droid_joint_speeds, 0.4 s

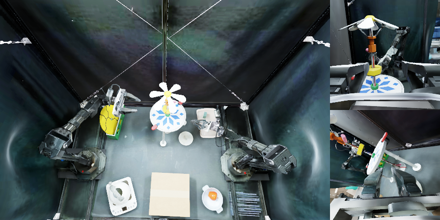R joints -55 -19 66 -40 -46 83, 223 -178 203, 45 88 -15, 44 -36 -82, 25. L joints 68 -8 27 -100 80 112, 240 141 374, -18 -98 11, -98 18 -3, 54. Camera -204 -2 1250, 43 0 -90, 1 -100 1

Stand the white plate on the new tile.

[0.31, 0.02, 0.19, 0.59, 0.25, -0.01, 0.61, 0.00, 0.00, 0.00, 0.00, 0.00, 0.00, 0.18]
